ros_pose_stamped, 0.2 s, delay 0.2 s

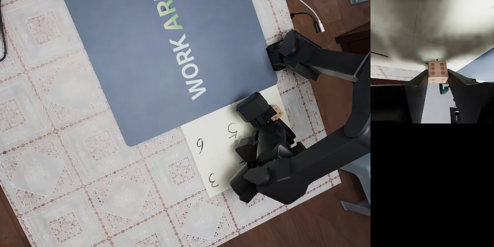R 87 122 30, -56 -20 -80, 34 -94 0, 27. Camera 427 -85 748, -18 18 -97, -89 38 24
pose: {position: {x: 0.0870, y: 0.1223, z: 0.0298}, orientation: {x: 0.935, y: 0.165, z: -0.309, w: 0.052}}
gripper: {position: 0.0268}

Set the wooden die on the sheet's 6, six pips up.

pose: {position: {x: 0.1205, y: 0.1216, z: 0.0560}, orientation: {x: 0.970, y: 0.198, z: -0.138, w: 0.032}}
gripper: {position: 0.0211}
